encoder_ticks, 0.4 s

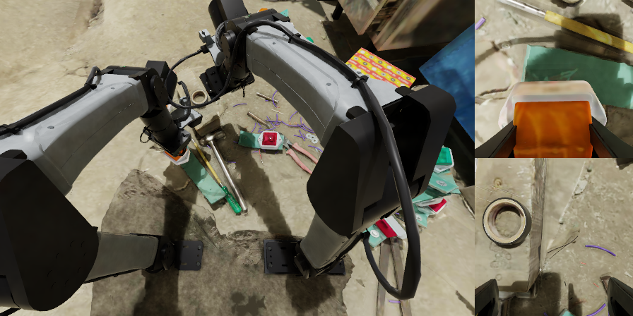R joints 26 112 98 -48 -5 -6, 432 40 161, 40 29 -87, 56 -83 -3, 77. L joints -4 94 66 -63 -2 31, 282 172 81, 0 3 -100, -57 -82 -2, 42. Camera 62 -2 563, 37 0 -93, 1 -100 1
2344,3319,3168,1506,1990,1975,77,2007,3117,2802,1337,2029,2400,42

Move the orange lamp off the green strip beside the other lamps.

2372,3349,3183,1515,2016,2006,77,2114,3188,2895,1311,2035,2349,0
